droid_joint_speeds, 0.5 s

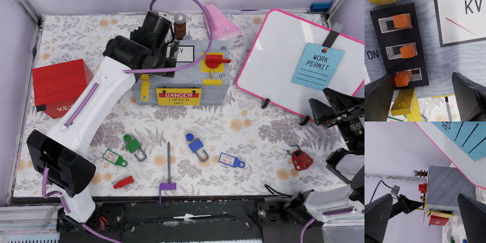R joints -45 98 18 87 -61 93, 318 -386 183, 96 29 7, 8 -5 -100, 87. L joints -31 112 110 -55 -11 -15, 418 92 201, 55 -10 -83, -20 -98 -2, 70. Camera 22 27 893, 31 -1 -95, -3 -100 0

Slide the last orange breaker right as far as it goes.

[0.00, -0.02, 0.00, -0.02, 0.00, -0.02, 0.00, -0.04, 0.04, 0.06, -0.03, -0.04, -0.04, 0.21]
